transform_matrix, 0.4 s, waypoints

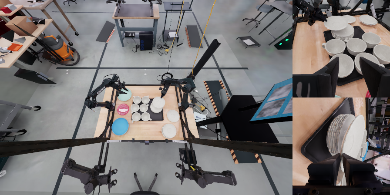R 126 -187 105, -73 42 -54, -46 28 84, 4. L 130 224 241, -27 -84 -47, -95 30 2, 32. Camera -301 4 1055, 41 0 -91, 0 -100 0
right matrix: -0.500 -0.460 -0.734 0.126 -0.866 0.276 0.417 -0.187 0.010 0.844 -0.536 0.105; gripper: 0.004
left matrix: -0.126 -0.954 -0.272 0.130 -0.452 0.299 -0.840 0.224 0.883 0.017 -0.469 0.241; gripper: 0.032

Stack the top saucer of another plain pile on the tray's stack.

right matrix: -0.504 -0.463 -0.729 0.120 -0.864 0.267 0.428 -0.181 -0.004 0.845 -0.535 0.101; gripper: 0.000
left matrix: -0.125 -0.954 -0.272 0.130 -0.452 0.299 -0.840 0.224 0.883 0.018 -0.469 0.240
